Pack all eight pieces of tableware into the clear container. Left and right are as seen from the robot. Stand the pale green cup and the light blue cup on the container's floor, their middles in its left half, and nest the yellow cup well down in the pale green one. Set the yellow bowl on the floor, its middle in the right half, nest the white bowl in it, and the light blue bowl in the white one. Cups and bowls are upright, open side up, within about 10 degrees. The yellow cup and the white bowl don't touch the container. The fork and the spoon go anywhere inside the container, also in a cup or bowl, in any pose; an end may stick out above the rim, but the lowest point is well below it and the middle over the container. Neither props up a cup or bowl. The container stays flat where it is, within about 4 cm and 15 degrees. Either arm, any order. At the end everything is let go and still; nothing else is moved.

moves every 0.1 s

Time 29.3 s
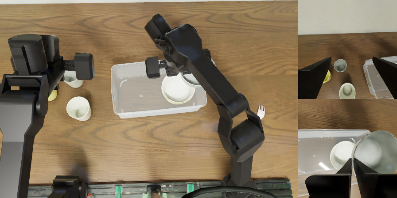C571 R525681334519596520597479509002 L446648332502563577600500498086

R459498470500488500499
R477499481500493500499
R491500492
hold
hold
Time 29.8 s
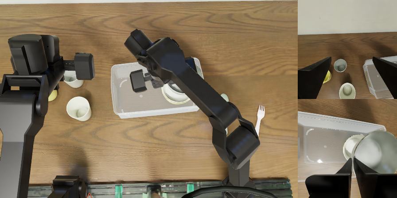C571 R517681327517596522596479518002 L446648332502563577600500498086

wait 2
R500506502
R498521504
R496539505
R496549504
R498548501
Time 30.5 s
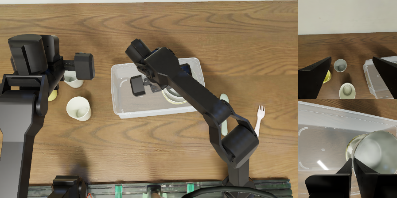C571 R516697328517596522596479517002 L446648332502563577600500498086

R500533500
R500514500
R500502501
hold
hold
hold
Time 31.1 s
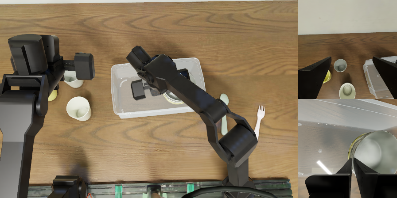C571 R516703328517596522596479517002 L446648332502563577600500498086

R500500500500500500529
R500500500500500500529
R500500500500500500522
hold
hold
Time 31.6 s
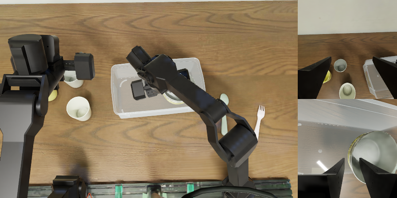C571 R516703328517596522596479517029 L446648332502563577600500498086

hold
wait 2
R503480499
R507460497
R518456493496506503500
R530463489493513506500
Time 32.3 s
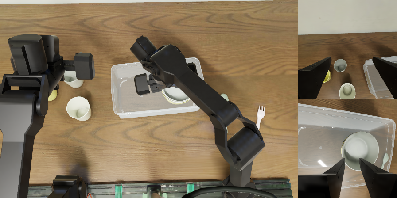C571 R521689327516597518597482513029 L446648332502563577600500498086

R535468487492516507500
R534467486492517507500
R520480492495510505500
R506493497498503502500
hold
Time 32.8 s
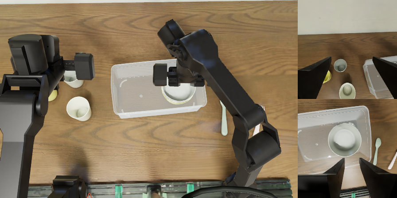C571 R531679323510599508599490496029 L446648332502563577600500498086

hold
hold
hold
R503501501
R514505504499502500500
R530511507497503500500
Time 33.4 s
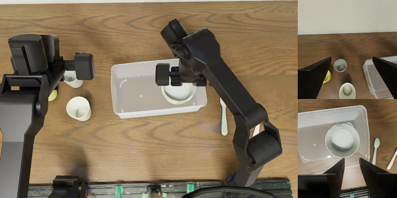C571 R535680324511599506599489494029 L446648332502563577600500498086

R545516508496505500500
R557521506496506500500
R565524501495507501500
R571527494495507502500
R573529485495508503500
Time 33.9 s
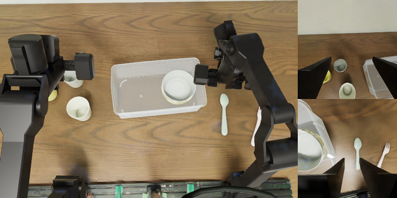C571 R566691323509600497598491483029 L446648332502563577600500498086

R571530477495508503500
R565529470496508504500
R558528464497508504500
R549525461497508505500
R538523463498507504500
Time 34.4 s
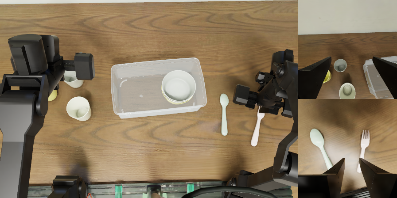C571 R595705307501600491595496470029 L446648332502563577600500498086

R528519468499505504500
R519514474499503503500
R510508484
R503503494
hold
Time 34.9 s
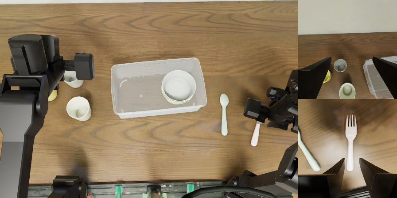C571 R602710298497599490594499467029 L446648332502563577600500498086

hold
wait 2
R500511501
R500532500
R499538498
R499522499
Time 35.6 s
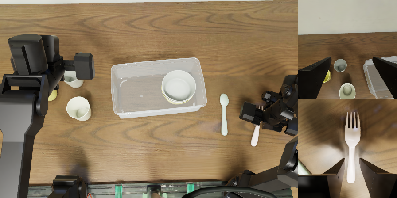C571 R602720298498600491594499467029 L446648332502563577600500498086

R500505500
hold
hold
hold
hold
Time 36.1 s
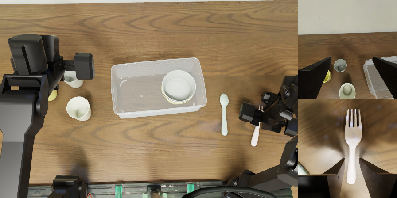C571 R602720297497599490594499467029 L446648332502563577600500498086

R500500500500500500471
R500500500500500500471
R500500500500500500485
R500500500500500500490
R500500500500500500490
R500500500500500500490
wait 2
R494477502
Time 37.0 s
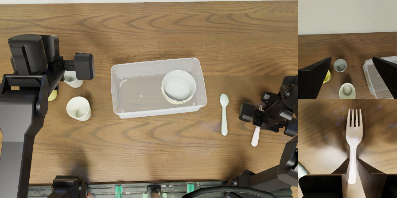C571 R602719298498600491594499467011 L446648332502563577600500498086

R489453505
R476448512507502497490
R467456518515504494490
R462460522519505493490
R461460521518505493490
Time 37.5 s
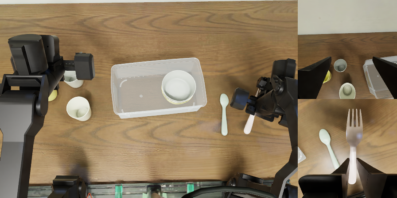C571 R587697306505599509592499462011 L446648332502563577600500498086

R462459521518505493490
R462458521518505493490
R478475512511503496490
R493491504503501498490
hold
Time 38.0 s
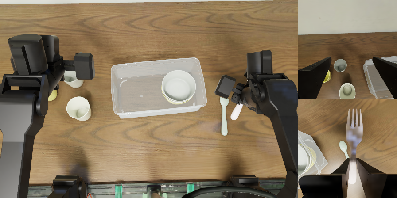C571 R576684312514595527590499457011 L446648332502563577600500498086

hold
hold
hold
R496499504
R484496515501501500490
R468492529502501499490
